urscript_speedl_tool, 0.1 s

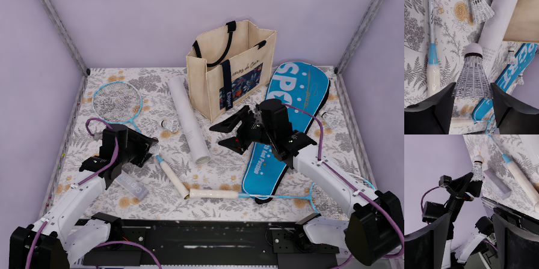R 28 734 440, -76 45 47, 32 88 -34, 60. L -197 836 457, 24 66 71, 47 -72 50, 48. Camera 975, -3 86 51, 100 3 0

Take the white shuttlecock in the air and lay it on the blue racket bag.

speedl(in_tool([0.000, 0.000, 0.000, 0.00, 0.00, 0.00]), a=5) # right
rq_move(72) # right
speedl(in_tool([-0.116, 0.068, -0.004, -0.43, -0.33, -0.01]), a=5) # left
rq_move(131) # left
